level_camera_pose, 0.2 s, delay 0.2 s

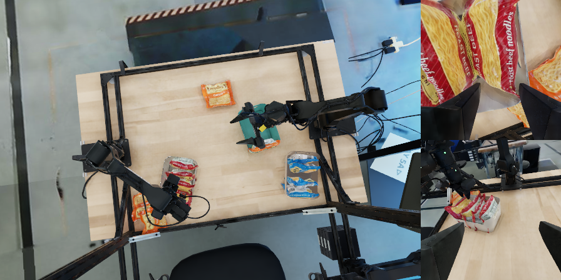R 99 1196 208, -88 37 -29, -24 18 95, 79. L -175 1344 -27, -4 100 3, -41 1 -91, 40. Camera 1448, 0 99 15, 100 0 0
R525799302412537471476518595079 L456836243496600503459501409040

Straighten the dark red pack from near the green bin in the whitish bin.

R525799302412537471476518595080 L457838243496600503460501408040
